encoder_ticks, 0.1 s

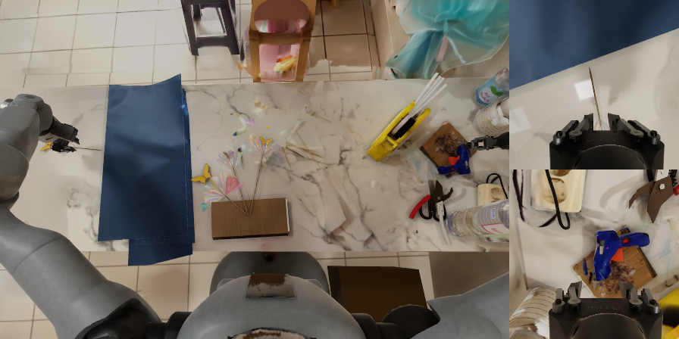R joints 49 33 -144 63 -72 29 26, 463 -644 90, 21 1 -98, -3 100 1, 59. L joints 152 41 -43 -47 -25 -25 36, 492 666 35, 5 17 -98, -96 28 0, 23. Camera 141 4 1055, 25 4 -97, 1 -100 -4
2605,2422,408,2762,1234,2383,2339,59,3773,2509,1557,1517,1768,1767,2462,23

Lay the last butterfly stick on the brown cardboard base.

2605,2422,408,2762,1234,2383,2339,60,3785,2514,1546,1524,1738,1790,2482,24
